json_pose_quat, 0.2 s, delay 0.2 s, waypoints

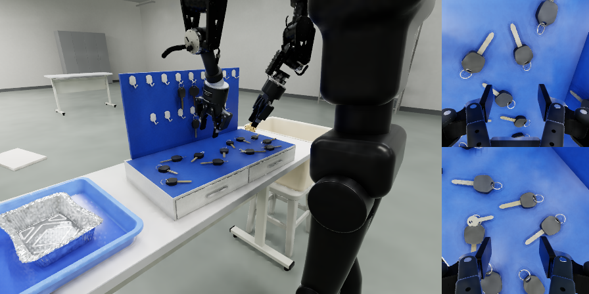R 329 -90 170, 39 28 -88, 72 -68 9, 54. L 361 106 173, 29 -5 -96, 96 4 29, 55. Camera -186 624 410, 64 -67 -36, -72 -69 0
{"right": {"position": [0.329, -0.090, 0.170], "rotation": [0.054, -0.886, -0.393, -0.241], "gripper": 0.054}, "left": {"position": [0.361, 0.106, 0.173], "rotation": [0.124, 0.688, 0.711, 0.082], "gripper": 0.055}}

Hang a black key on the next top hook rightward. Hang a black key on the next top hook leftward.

{"right": {"position": [0.317, -0.095, 0.161], "rotation": [0.051, -0.882, -0.411, -0.224], "gripper": 0.055}, "left": {"position": [0.352, 0.106, 0.163], "rotation": [0.102, 0.719, 0.682, 0.083], "gripper": 0.056}}
